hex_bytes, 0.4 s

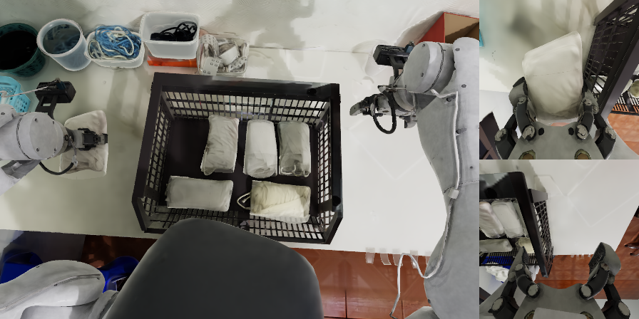R 323 646 307, 1 98 18, 99 0 -10, 120. L -371 685 259, -4 94 34, 100 2 6, 79. Camera 923, 0 96 29, 100 0 0

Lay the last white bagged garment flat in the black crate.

80080080080080080000286DABD6F280680C8A2ADB
